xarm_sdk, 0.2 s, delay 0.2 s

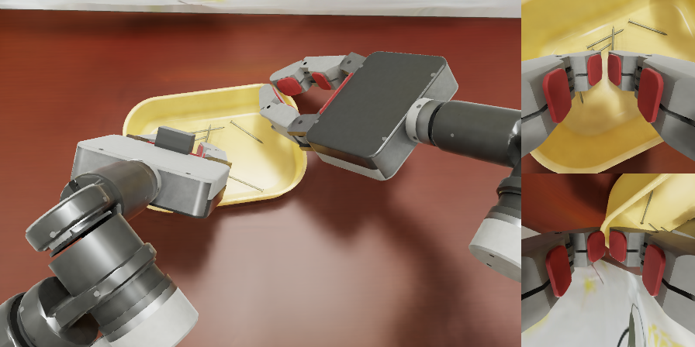R 633 54 58, 47 52 -71, -74 67 0, 9. L 559 167 15, 40 -15 -90, -35 -93 0, 16. Camera 313 112 769, 27 -5 -96, -6 -100 3
right.set_servo_cartesian([632.6, 53.7, 57.8, 180.0, 44.6, -132.3])
right.set_gripper_position(74)
left.set_servo_cartesian([558.9, 166.9, 14.9, -179.7, -25.4, -20.9])
left.set_gripper_position(130)

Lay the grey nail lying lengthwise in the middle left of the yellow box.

right.set_servo_cartesian([632.7, 53.7, 57.8, 180.1, 44.6, -132.2])
right.set_gripper_position(75)
left.set_servo_cartesian([559.7, 163.9, 14.8, -178.8, -25.7, -29.8])
left.set_gripper_position(133)
